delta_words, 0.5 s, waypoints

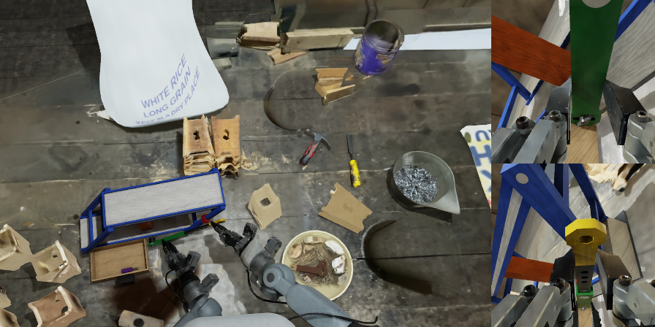R -94 1316 399, -69 30 66, 49 87 11, 18. L -271 1421 364, -54 18 82, 48 87 12, 25. Camera 1494, 1 90 43, 100 -1 0

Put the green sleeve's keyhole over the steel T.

R left 21 down 14 near 4 tipaway 0 close 14 L right 0 tipaway 0 close 13
